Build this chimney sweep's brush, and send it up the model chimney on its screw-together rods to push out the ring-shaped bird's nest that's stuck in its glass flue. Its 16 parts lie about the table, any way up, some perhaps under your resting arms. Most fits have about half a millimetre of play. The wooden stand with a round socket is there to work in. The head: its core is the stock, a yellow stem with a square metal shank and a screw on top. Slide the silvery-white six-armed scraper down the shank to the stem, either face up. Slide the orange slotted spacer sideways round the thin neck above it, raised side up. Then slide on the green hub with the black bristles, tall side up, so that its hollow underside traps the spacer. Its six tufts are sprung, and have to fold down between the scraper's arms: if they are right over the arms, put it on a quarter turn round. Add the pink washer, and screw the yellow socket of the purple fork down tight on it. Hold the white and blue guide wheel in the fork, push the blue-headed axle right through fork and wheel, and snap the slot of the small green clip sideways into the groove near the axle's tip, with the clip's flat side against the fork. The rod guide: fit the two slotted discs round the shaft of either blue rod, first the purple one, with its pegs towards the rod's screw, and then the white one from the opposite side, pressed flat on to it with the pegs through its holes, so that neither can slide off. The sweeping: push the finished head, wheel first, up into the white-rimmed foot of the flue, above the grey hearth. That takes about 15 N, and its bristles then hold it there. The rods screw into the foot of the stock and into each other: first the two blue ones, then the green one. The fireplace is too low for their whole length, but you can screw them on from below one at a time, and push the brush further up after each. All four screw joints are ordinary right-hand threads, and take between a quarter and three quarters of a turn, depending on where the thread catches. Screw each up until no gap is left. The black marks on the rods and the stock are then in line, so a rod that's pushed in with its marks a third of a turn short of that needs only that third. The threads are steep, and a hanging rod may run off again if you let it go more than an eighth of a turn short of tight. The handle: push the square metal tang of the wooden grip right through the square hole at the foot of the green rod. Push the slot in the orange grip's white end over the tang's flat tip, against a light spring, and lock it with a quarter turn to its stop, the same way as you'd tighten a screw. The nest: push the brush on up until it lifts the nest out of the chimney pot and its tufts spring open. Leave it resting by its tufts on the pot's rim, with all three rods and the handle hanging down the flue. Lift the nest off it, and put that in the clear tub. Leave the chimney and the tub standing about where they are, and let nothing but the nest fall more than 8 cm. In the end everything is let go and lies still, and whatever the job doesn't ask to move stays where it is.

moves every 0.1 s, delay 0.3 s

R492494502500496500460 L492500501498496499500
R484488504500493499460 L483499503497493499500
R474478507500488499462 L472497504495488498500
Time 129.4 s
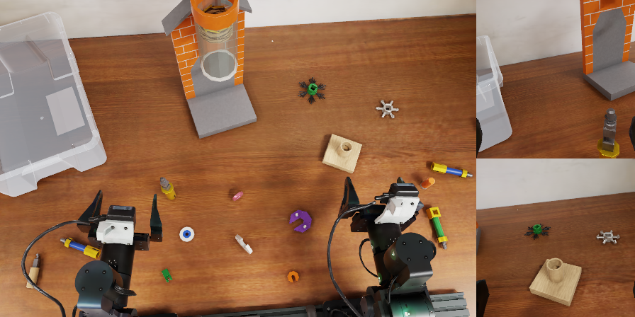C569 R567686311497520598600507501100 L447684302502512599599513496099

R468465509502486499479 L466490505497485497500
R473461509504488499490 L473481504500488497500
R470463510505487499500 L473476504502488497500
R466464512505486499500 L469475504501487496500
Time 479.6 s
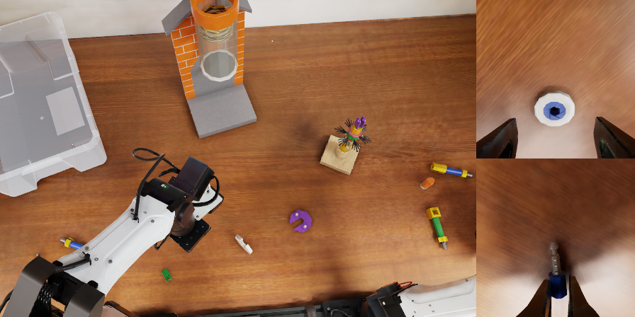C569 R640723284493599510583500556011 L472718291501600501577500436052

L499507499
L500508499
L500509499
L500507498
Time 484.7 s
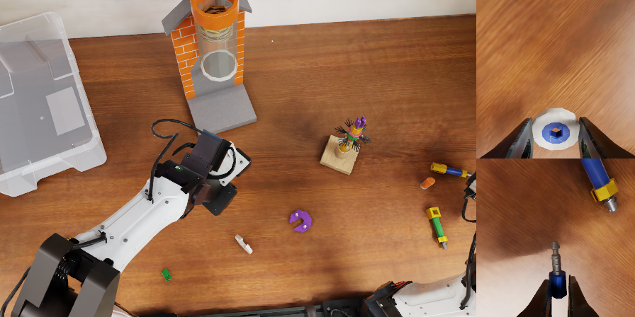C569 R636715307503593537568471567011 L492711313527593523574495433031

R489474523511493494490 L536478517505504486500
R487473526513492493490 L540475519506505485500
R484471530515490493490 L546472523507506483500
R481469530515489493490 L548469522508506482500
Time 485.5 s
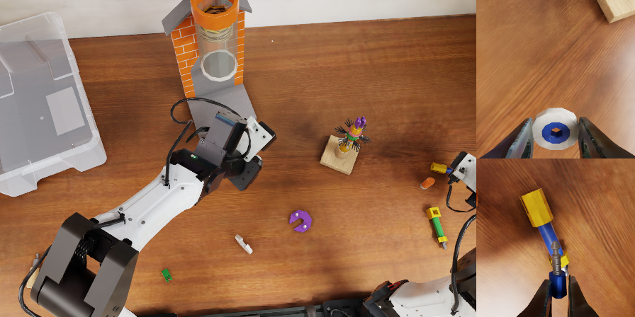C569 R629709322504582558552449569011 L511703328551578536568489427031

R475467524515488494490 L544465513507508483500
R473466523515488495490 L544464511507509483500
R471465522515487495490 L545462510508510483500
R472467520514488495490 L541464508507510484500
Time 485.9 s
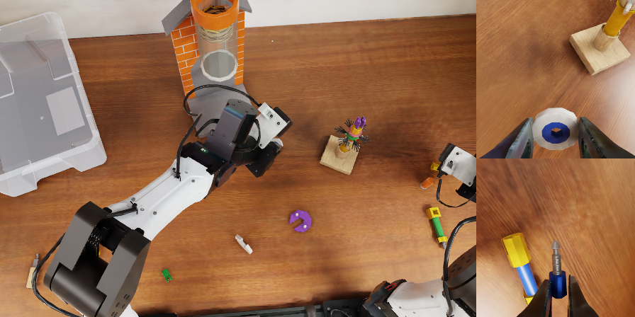C569 R623705330501573569540437566011 L522696335563566540562487423031

R470465519515487495490 L541463505507511484500
R467465518516486495490 L543461504508512483500
R470467514514488495490 L539464502507511485500
R467466513515487495490 L539463498507512485500
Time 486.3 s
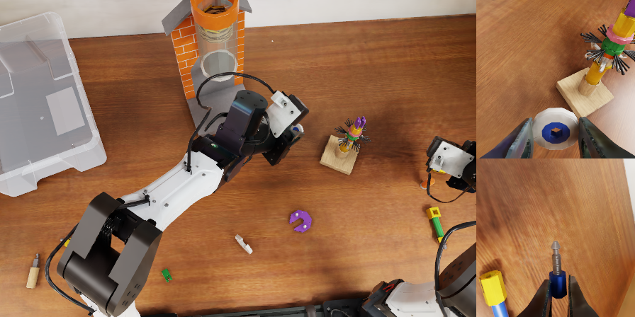C569 R615700336495563577529427562010 L532689340575552542555486418031

R464464512516485495490 L540460498509513484500
R469468510513487496490 L534465497507512486500
R466467508514486496490 L534465494507513486500
R462465507516485495490 L536462492509514485500
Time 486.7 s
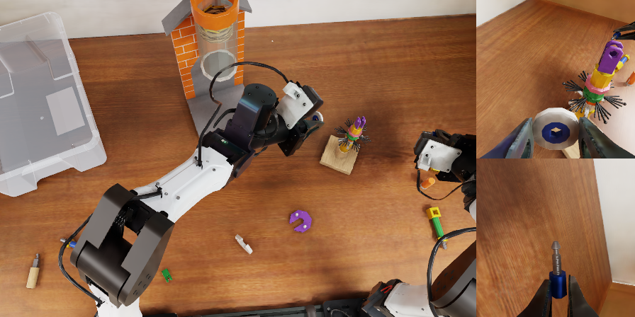C569 R607694340487553584518418554010 L542680343584536540547488412031

R467469505513488497490 L531466492507512488500
R466469502512487497490 L530468488507513489500
R466469501512488497490 L528468488508513488500
R468470501512488497490 L526471489508512489500
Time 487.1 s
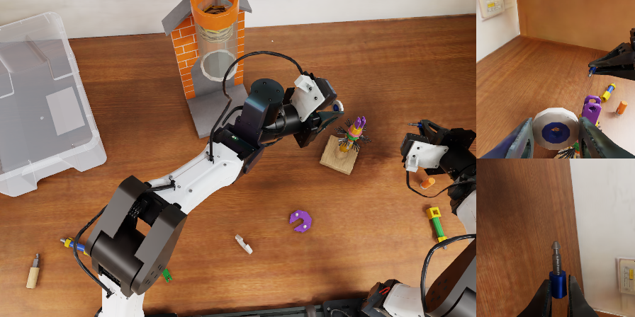C569 R597689343477542588508411545010 L550672344591521535537492408031

R471472499511490497490 L523479487506512491500
R475475498510491497490 L520482488505511492500
R477477497509492498490 L518484489505510493500
R481477498508493498490 L516484489504509494500
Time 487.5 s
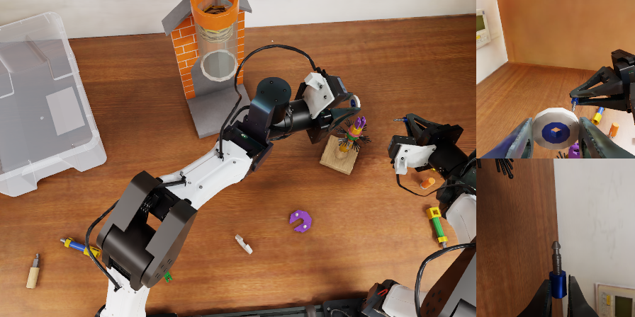C569 R588684344467534588501407536010 L556666342596508528529497404031

R483480498506495498490 L514489490503507495500
R485481498505497498490 L512492491502506496500
R486482498505498498490 L511496492501505497500
R487482498505499499490 L510499493501505498500
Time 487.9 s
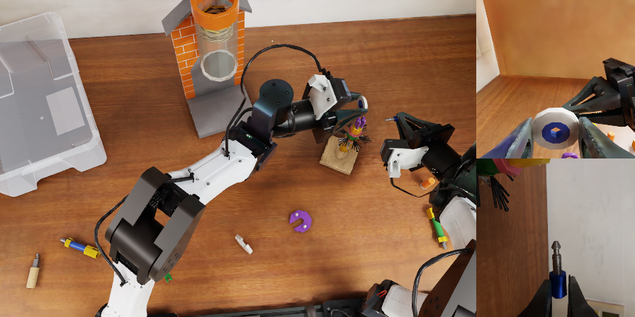C569 R582682343461529587497405531010 L559664341597502523523500403031

R488483499504499499490 L509501493501505498500
R491484499503500500490 L509501493500504499500
R495484500503501500490 L508499493500504499500
R498485500503502500490 L508498493500504499500
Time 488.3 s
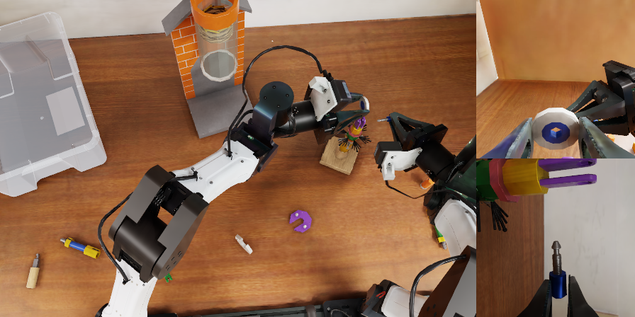C569 R578681343458528587495404528010 L560665341598500522522501402031

R499485500503502500490 L508498492500504499500
R499485501502502500490 L508498493500504499500
R499485501502502500490 L508498492500504499500
R499484501503502500490 L508498493500504499500
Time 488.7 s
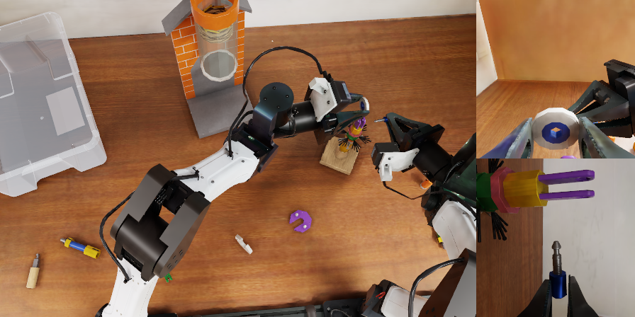C569 R577681342457527586494404527010 L560665341598499522522501402031

R499485501503502500490 L508498493500504499500
R499485501502502500490 L508498492500504499500
R499485501 L508498492500504499500
R499485501 L508498493500504499500
R499485501 L508498493500504499500
R499485501 L508498493500504499500
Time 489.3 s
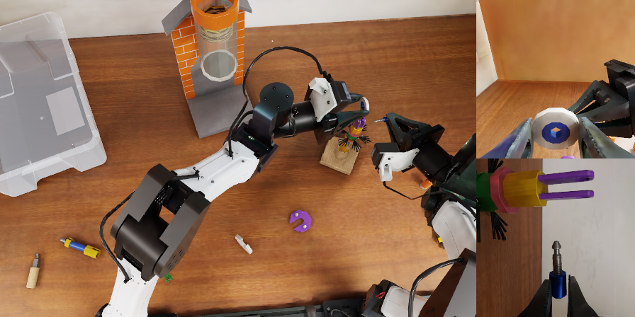C569 R577681342457527586494404527010 L560665341598499522522501402031

R499485501 L508498492500504499500
R500487501 L508498493500504499500
R501491502 L507497493500504499500
R501494502 L506496495500503499500
R501495502 L505495496
R501495502 L505495496
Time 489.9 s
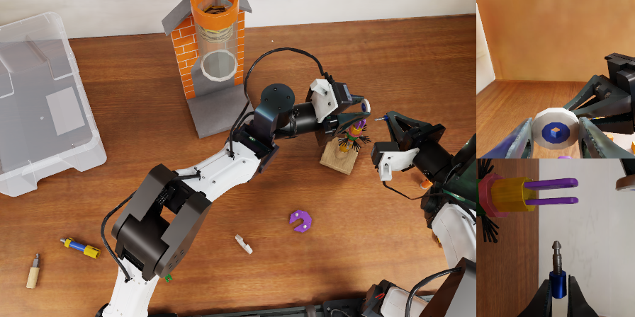C569 R576678342458526587494404526010 L560666340598499521521501402031

R501495502 L505495496
R501495502 L505495496
R501495502 L505495496
R501495502 L505495496
R501495502 L504495498
R501495502 L502495500
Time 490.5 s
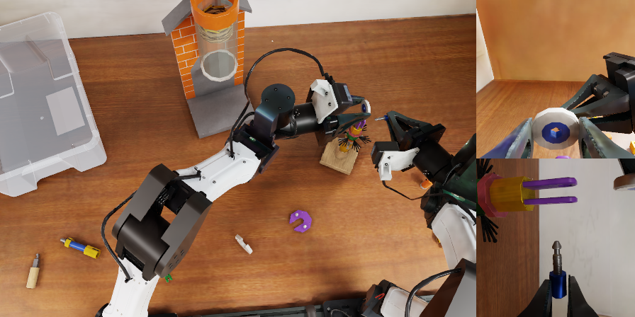C569 R576678342458526587495404526010 L561666340598499520520500402031

R501495502 L501495501
R501496502 L501495501
R500497501 L501495501
L501496501
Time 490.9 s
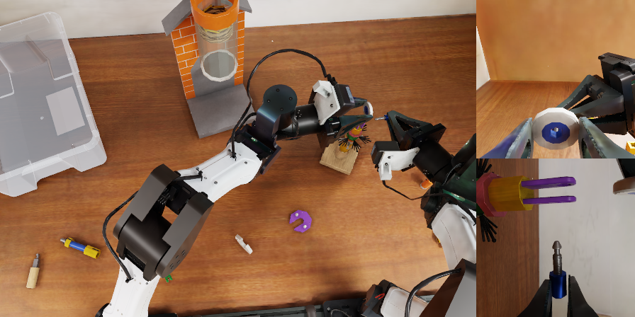C569 R577678342459526587495404526010 L562666339598499519519500402031

hold
hold
hold
hold
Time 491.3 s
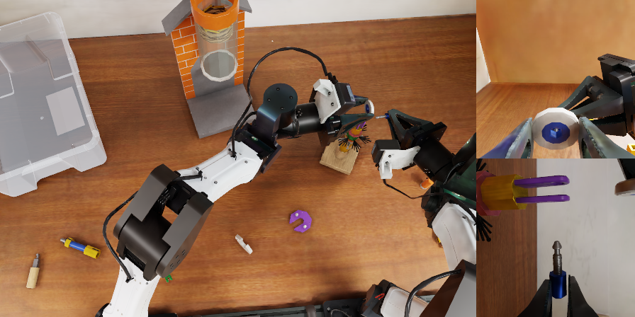C569 R577677342459526587495403526010 L562665339598498519519501402031

L500505499
L500509498500499500500
L500509498
L499513497
L498517498498498501500
L498520498498497501500
L497525498497497502500
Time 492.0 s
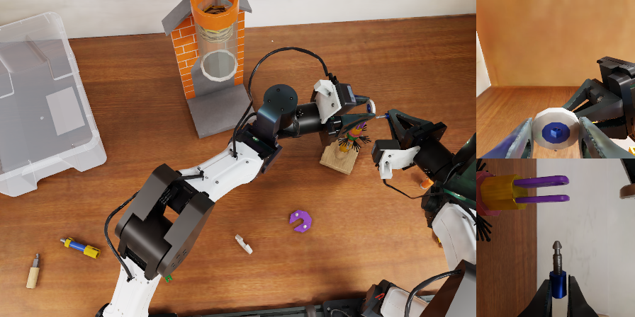C569 R577677342459526587495403526010 L562664339598497518518502402031

L497527497496497502500
L497525499496497503500
L497521500496497503500
L497517501496497503500
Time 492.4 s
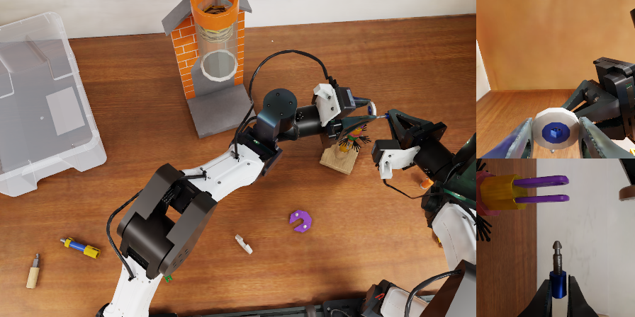C569 R577677342459526587495403526010 L563665338598494518518504402031

L496517501496497502500
L496516501496497502500
L496517501496497503500
L496517501497497503500
L496517500497497503500
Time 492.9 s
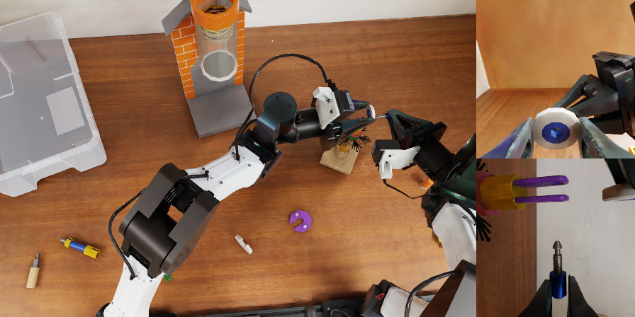C569 R577677342459525587495403526010 L563667338598494518518503402031

L496517500497497503500
L497517500497497503500
L497516501497497503500
L496516501497497503500
L496516501497497503500
L497516501497497503500
L495521502496495504500
L494525502495494504500
L493528502494494505500
L494524502495495504500
L495519502496496503500
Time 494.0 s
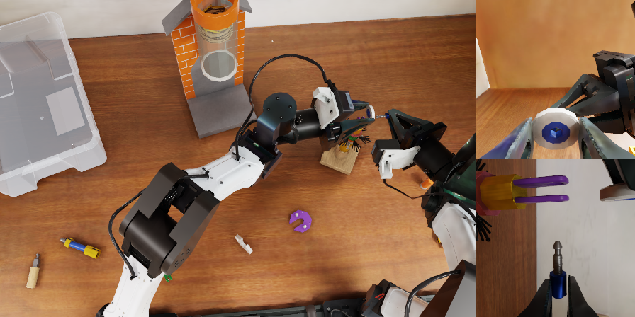C569 R577677342459525587495403526010 L563667338598495518519502402031

L495517501497496503500
L495517501497496503500
L496517501497497503500
L498509499498499502500
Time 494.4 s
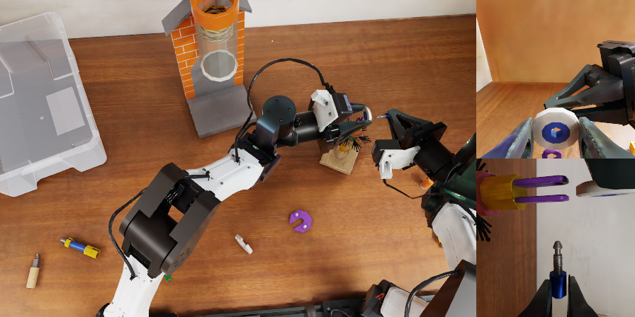C569 R577677342459525587495403526010 L562670338598496520521501402031

L499502498500500501500
L499502498
L499503499
L499503499
L499503499
L499503499
L499503499
L499503499
L499503500
L499503500
L498502500
L499503500
L498502500
L499502499
L499502499
L499502499
L498502500
L498502500
L498502500
L498502500
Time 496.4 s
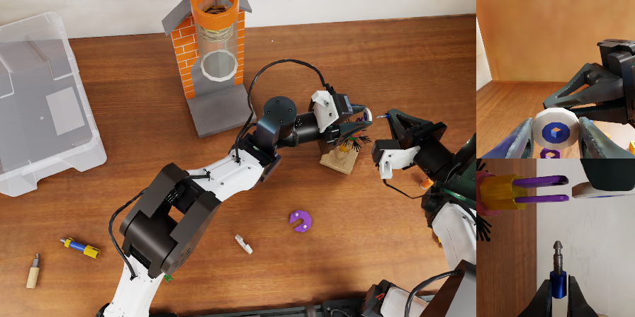C569 R577677342459525587495403526010 L562670338598497521521501402031

L498502500
L498502500
L498502500
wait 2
L499498500
L499498500
L499498501
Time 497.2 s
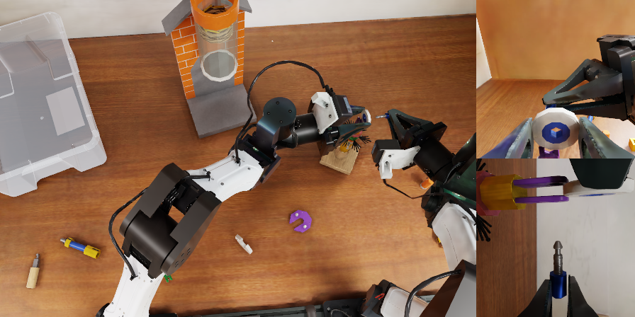C569 R577677342459525587495403526010 L562671338598498521521501402031

L499497501
L500497501
L499497501
L499497501
L499497501
L499496502
L499497502
L499497501
L500496501
L500496501
L499496501
L499496501
L500496501
L500496501
L500496501
L500496501
L500496501
L500496501
L500496501
L500498501
L500501501
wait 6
L501502500
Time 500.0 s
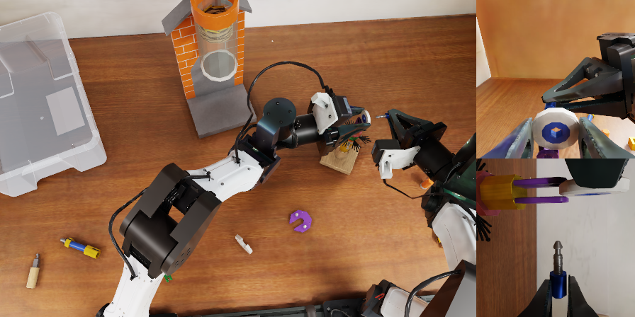C569 R577677342459525587495403526010 L562672338598498521521500402031

L500503500
L500503500
L500506500
L500509500
L500513500
L501518500
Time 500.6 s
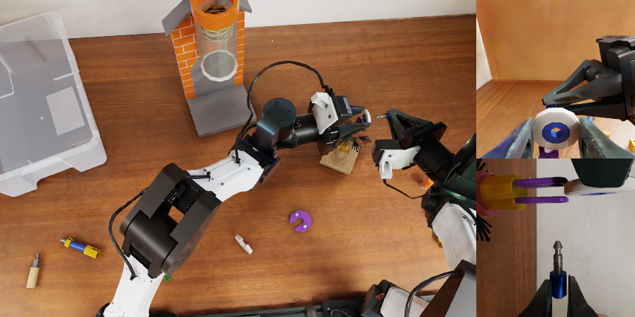C569 R577677342459525587495403526010 L562671338598497521521501402031

L501518500
L500520500497501502500
L500519500
L500518499
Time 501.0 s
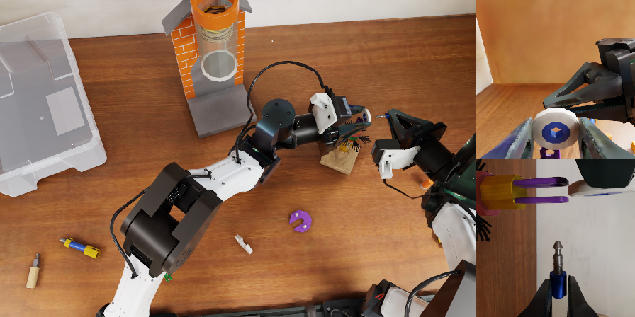C569 R577677342459525587495403526010 L562671338598495521521502402031

L500516500497500502500
L499513499
L499512499
L499512499
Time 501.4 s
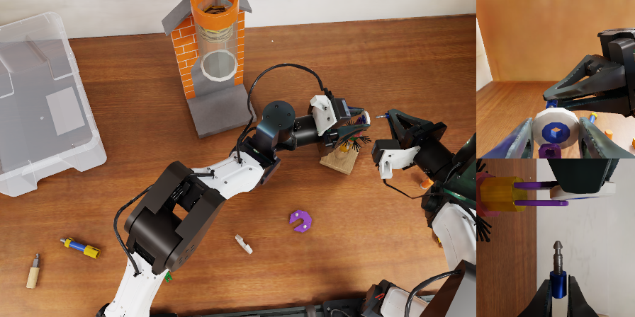C569 R577677342459525587495403526010 L562673338598496521521502402031

L499512499
L499512499
L499512499
L500510500
L500508501
L500505500
L500502500
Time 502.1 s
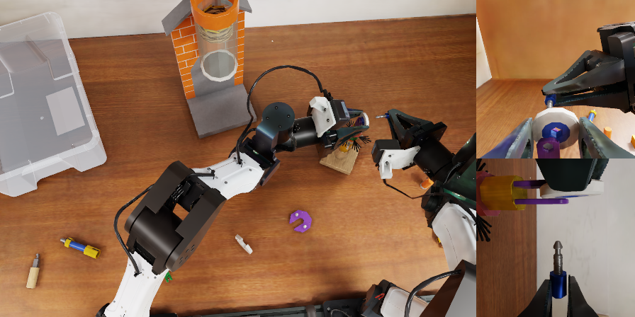C569 R577677342459525587495403526010 L562675338598496521521501402031

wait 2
L500501500500504500500
L500501500500508500500
L500500500500504500500
L500495502501497499500
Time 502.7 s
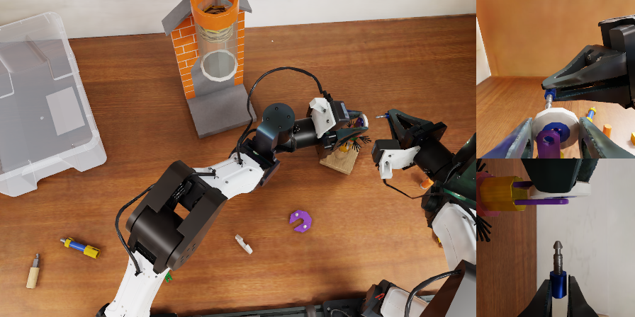C569 R577677342459525587495403526010 L562676338598497521521501402031

L501491502501496499500
L500492502501497499500
L500492501
L500492501
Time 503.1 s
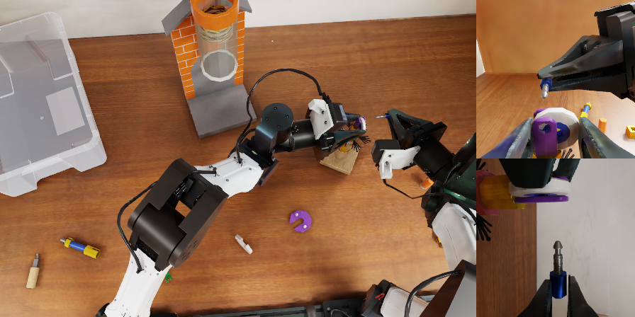C569 R577677342459525587495403526010 L562679338598498518518500402031

L500492501
L500492501
L500492500
L500491501
L500492500
L500492500
L500492500
L500492500
L500492500
L500491502
L499491505
L499491504
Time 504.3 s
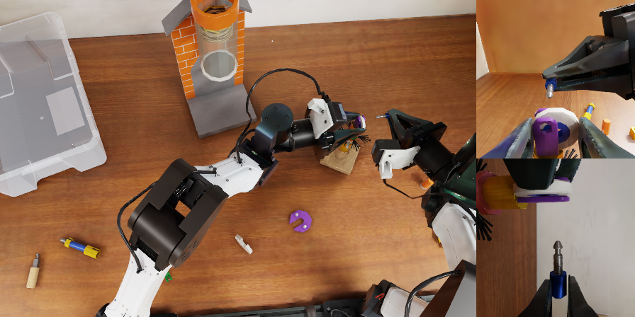C569 R577677342459525587495403526010 L562678338598498520520500402031

L499491504
L500490503
L500490503
L500490503
L500490503
L500490503
L500490503
L500491502
L500491501
L500491501
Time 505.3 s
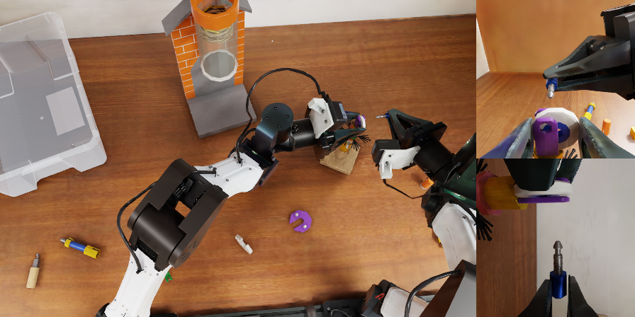C569 R577677342459525587495403526010 L562678338598499520520500402031

L500491501
L500491501
L500491501
L500491502
L500491502
L500493502
L499494501
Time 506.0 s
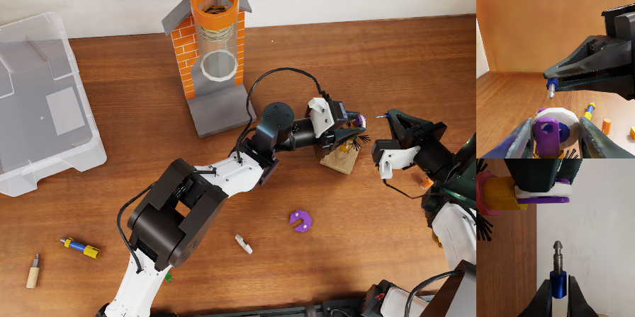C569 R577677342459525587495403526010 L562678339598499520520500402031

L499494501
L499495501
L499495501
L499495501
L499495501
L499494501
L499495501
L499495501
L499495501
L499495501
L499496501
L499496501
L499496501
L499496500
L499497500
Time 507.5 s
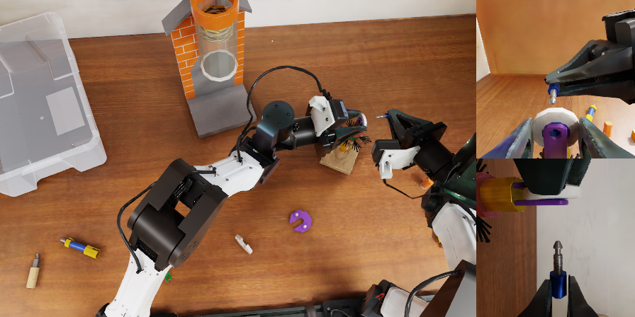C569 R577677342459525587495403526010 L562677339598498520520500402031

L500497500
L500497500
L500497500
L499498500
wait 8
L500501499
L500502498
L500502499
L500502499
L500502498
L500502498
L500502498
L500502498
L500502498
L500502499
L500503498
L500503499
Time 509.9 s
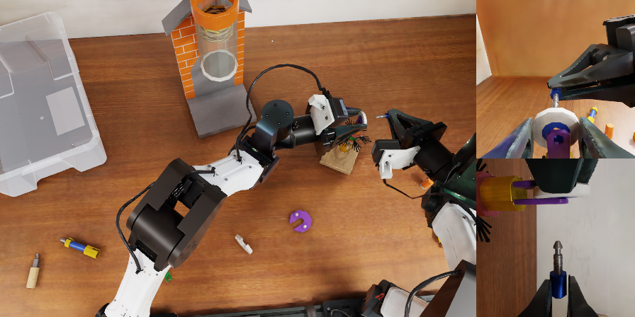C569 R577677342459525587495403526010 L562676339598497520520501402031

L500503499
L501503498
L500503498
L500503498
L500503498
L501503498
L501504498
L501504498
L501504498
L501504498
L501504498
L500504498
L500504499
L500504499
L500504499
L500504499
L500504499
L500504499
L500504499
L500504500
L499504500
L500503500
L500503500
L500503500
L500503500
L500503500
L500503500
L500503500
L500502500
L500502500
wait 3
L500503500
L501503500
L501504500
L501505500
L500505500
L500506500
L501506500
L501505500
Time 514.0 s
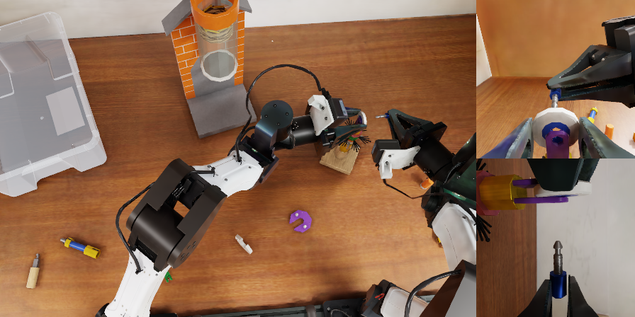C569 R577677342459526587495403526010 L562676339598497520520501402031

L500505501
L500505501
L501505501
L501505501
L501505501
L501505501
L501505501
L501504501
L501504501
L501504501499501501500
L501504501499502502500
L501504501499504503500
L502502500500505503500
L502497501501504501500
L501494502503503500500
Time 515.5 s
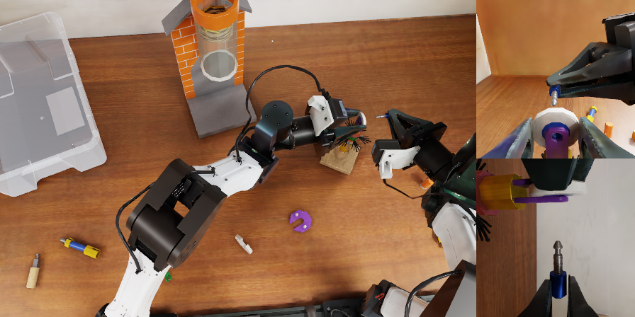C569 R577677342459526587495403526010 L562677339598498520520500402031

L501494503502502500500
L501495503
L501494504
L501494504
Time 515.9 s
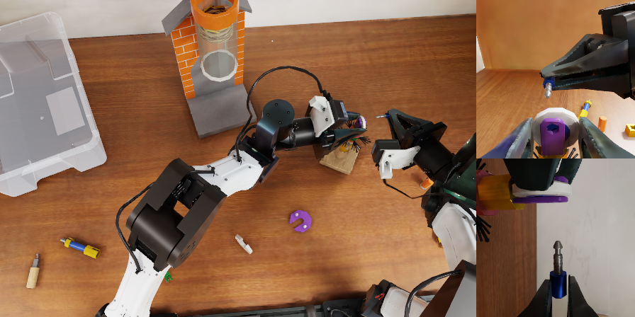C569 R577677342459526587495403526010 L562679338598501517517498402031

L501494504
L501495503
L501495503
L501495503
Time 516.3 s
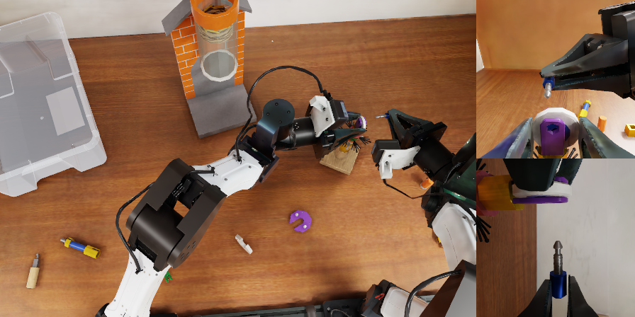C569 R577677342459526587495403526010 L562679338599501517517498402031

L501495503
L501495504
L500495504
L501491504504501498500
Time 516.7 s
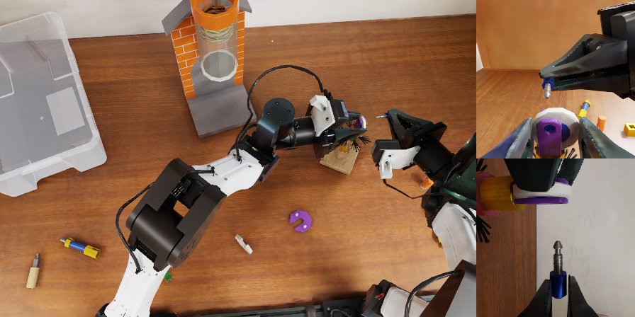C569 R577677342459526587495403526010 L562678338599501516517498401031

L502487505505501498500
L502487505504501498500
L501490504503500498500
L500494503
L500495503
L500498503
L499501502501500500500
